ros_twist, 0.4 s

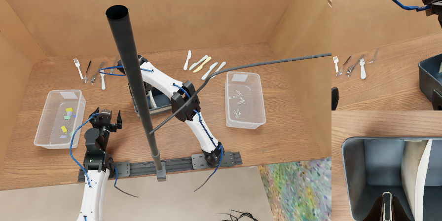R 338 63 149, 9 1 -100, 19 -98 1, 9. L 242 219 182, 98 -14 -12, -17 -97 -19, 93. Camera -188 -23 965, 46 -2 -89, -9 -100 -2

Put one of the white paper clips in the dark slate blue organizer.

right_twist: {linear: {x: -0.018, y: 0.012, z: -0.133}, angular: {x: -0.03, y: 0.07, z: -0.03}}
right_gripper: {position: 0.005}
left_twist: {linear: {x: 0.000, y: 0.000, z: 0.000}, angular: {x: 0.00, y: 0.00, z: 0.00}}
left_gripper: {position: 0.093}
